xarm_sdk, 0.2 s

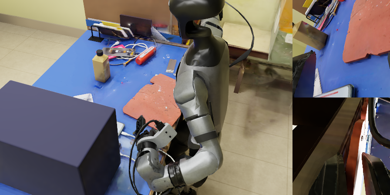R 36 -122 15, 17 94 -29, 3 29 96, 14. L 112 159 85, 36 -92 -14, -58 -11 -81, 56. Camera -111 747 783, 26 -68 -68, -93 -36 0
right.set_servo_cartesian([35.7, -121.8, 15.2, 107.0, 1.1, 170.0])
right.set_gripper_position(147)
left.set_servo_cartesian([111.8, 159.0, 85.2, -99.7, -35.2, -153.0])
left.set_gripper_position(597)

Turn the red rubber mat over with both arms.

right.set_servo_cartesian([28.1, -125.9, 21.7, 108.2, -0.6, 169.9])
right.set_gripper_position(0)
left.set_servo_cartesian([111.8, 159.0, 85.1, -99.6, -35.3, -153.1])
left.set_gripper_position(586)
